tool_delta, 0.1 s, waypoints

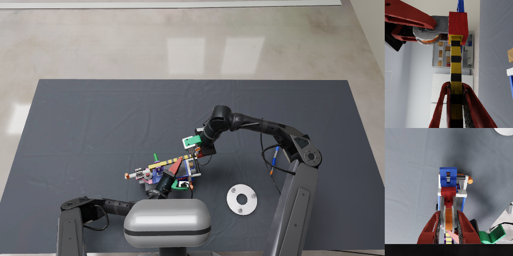R 51 943 376, -26 96 -8, 28 0 -96, 25. L -34 983 347, 48 0 88, 3 100 -1, 12. Camera 1208, 2 89 45, 100 -2 0

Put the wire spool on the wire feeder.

R504500499499499499475 L500500500500500500488
